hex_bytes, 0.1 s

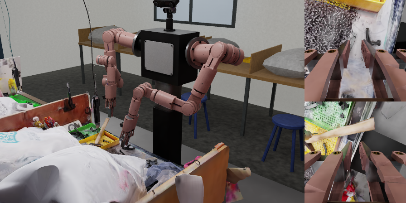R -257 724 1749, -5 99 -12, 38 13 92, 14. L -152 793 1496, -26 95 17, 55 0 83, 22. Base. Camera 852, 0 34 94, 100 0 0

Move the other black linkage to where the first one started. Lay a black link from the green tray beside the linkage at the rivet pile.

90482C7F37CE8007FDD0C8267F1806800800800B93800800800
